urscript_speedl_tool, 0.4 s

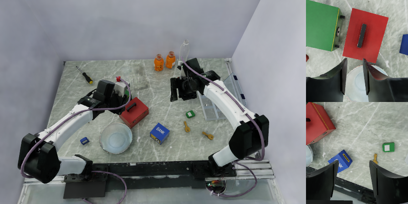R 127 758 484, -31 86 39, 94 23 24, 62. L -156 807 463, 37 74 55, 85 -4 -52, 31. Camera 952, 0 85 52, 100 0 0

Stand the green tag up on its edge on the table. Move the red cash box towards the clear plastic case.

speedl(in_tool([-0.049, 0.149, 0.153, -0.29, -1.10, -0.16]), a=5) # right
rq_move(78) # right
speedl(in_tool([-0.040, 0.013, 0.043, -0.19, 0.03, 0.20]), a=5) # left
rq_move(169) # left
